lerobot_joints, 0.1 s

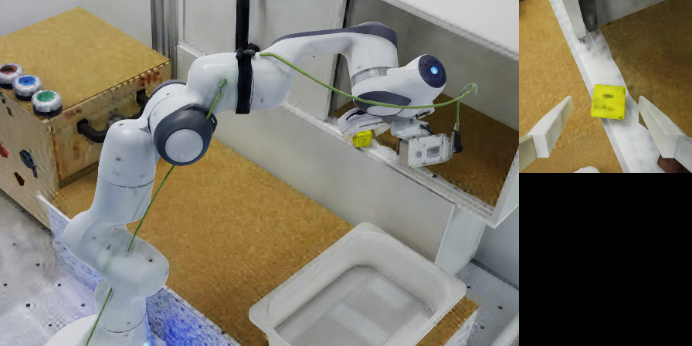R joints 8 15 -45 -84 42 86 -56, 589 -175 264, 21 51 -83, 92 -40 -2, 80. Camera -619 -909 1284, 58 50 -64, 69 -72 6
{"j1.pos": 8.4, "j2.pos": 15.2, "j3.pos": -44.8, "j4.pos": -84.3, "j5.pos": 42.2, "j6.pos": 86.1, "j7.pos": -56.3, "grip.pos": 100}

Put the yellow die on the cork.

{"j1.pos": 9.4, "j2.pos": 14.6, "j3.pos": -44.7, "j4.pos": -85.9, "j5.pos": 41.8, "j6.pos": 88.4, "j7.pos": -56.8, "grip.pos": 100}
